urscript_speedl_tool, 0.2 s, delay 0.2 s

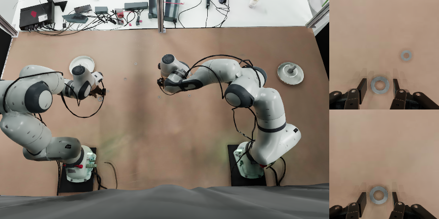R 13 1283 612, 0 100 -1, 100 0 3, 48. L -461 1280 542, 1 100 -1, 100 -1 3, 48. Camera 1309, 0 95 33, 100 1 0

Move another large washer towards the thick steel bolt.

speedl(in_tool([-0.006, -0.001, 0.000, -0.01, 0.01, -0.02]), a=5) # right
rq_move(116) # right
speedl(in_tool([0.000, -0.002, -0.001, 0.00, 0.00, 0.00]), a=5) # left
rq_move(116) # left
